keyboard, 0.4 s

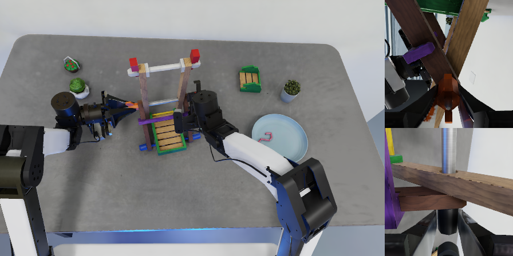R 56 705 496, -22 50 84, -13 -86 49, 21. L -133 706 450, 97 1 26, -25 16 95, 21. Camera 842, 7 88 48, 100 -8 0

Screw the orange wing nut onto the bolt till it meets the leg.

R> a1 x21 L> f3 z35
